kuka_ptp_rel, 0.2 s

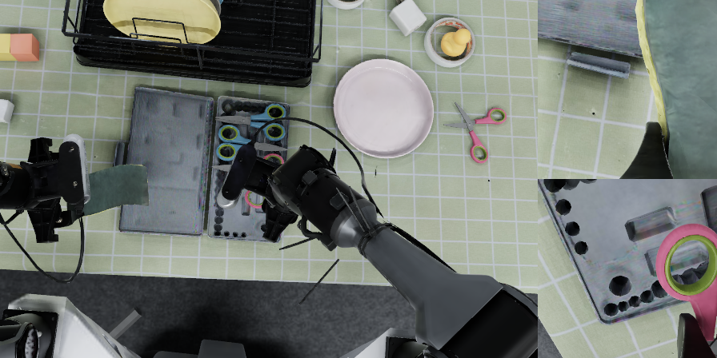R joints 46 105 -65 -4 52 -25, 243 -67 80, 0 0 -100, 95 -31 0, 26. L joints 8 82 -34 -32 48 105, 218 244 92, 7 -36 -93, -98 -20 1, 53. Camera 144 17 864, 16 -7 -98, 8 -99 9

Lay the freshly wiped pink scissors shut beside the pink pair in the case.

R: PTP_REL {A1 2.05, A2 4.28, A3 -7.03, A4 0.44, A5 2.53, A6 -6.18}
R: GRIP(0.0)
L: GRIP(12.8)
